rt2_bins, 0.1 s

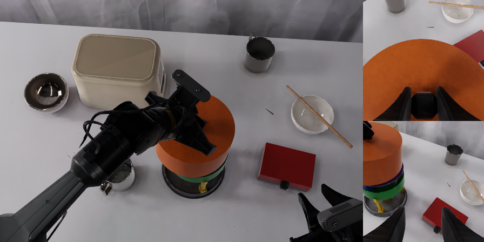R 187 -212 335, 79 33 -52, 42 -91 7, 36. L 341 0 294, 47 -43 -78, -66 -75 1, 24. Camera 5 6 981, 43 3 -90, 7 -100 0

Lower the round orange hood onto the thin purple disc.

0 128 128 128 128 128 128 160 129 127 128 125 125 126 255
